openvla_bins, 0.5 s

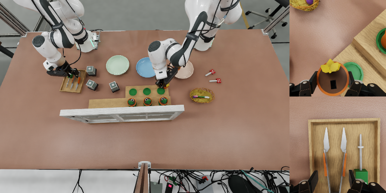R -571 -162 991, 1 41 91, -100 -8 5, 62. L 152 -91 928, 29 49 82, -64 74 -21, 61. Camera 935, -2 -33 -94

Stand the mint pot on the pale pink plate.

128 128 128 128 128 128 179 169 107 136 128 119 103 132
